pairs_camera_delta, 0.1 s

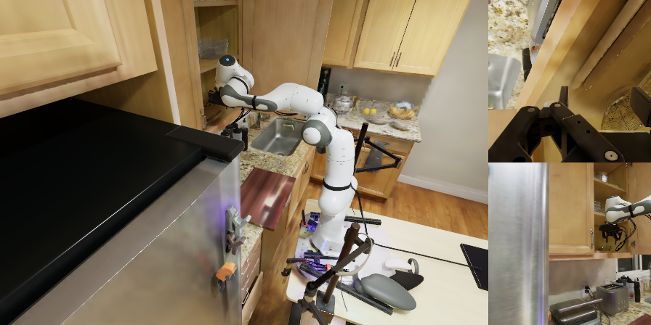R -130 -315 1321, -18 34 92, -97 -20 -11, 62. Camera 1083, 0 -82 -57

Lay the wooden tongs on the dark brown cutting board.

position x=-12 y=+4 z=+9 rotation rx=+0.5 ry=+0.5 rz=-1.3 grip=-1
